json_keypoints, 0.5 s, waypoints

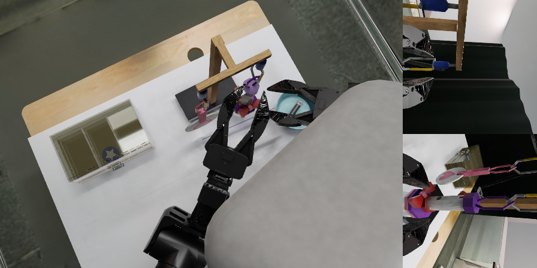R 301 -187 166, 62 71 -35, 75 -66 1, 51. L 293 -110 363, 65 -72 26, -74 -67 0, 34. Camera 157 65 1023, 16 -8 -98, -44 -90 0
{"right": {"points": [226.2, -271.9, 207.6, 273.7, -163.9, 165.8, 327.4, -210.7, 166.6]}, "left": {"points": [215.4, -24.1, 332.3, 273.1, -128.3, 362.9, 313.1, -92.1, 363.0]}}

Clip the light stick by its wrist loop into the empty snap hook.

{"right": {"points": [218.0, -280.3, 211.6, 265.5, -172.3, 169.6, 319.4, -219.5, 170.4]}, "left": {"points": [215.3, -24.2, 332.2, 273.1, -128.3, 362.9, 313.0, -92.2, 363.0]}}
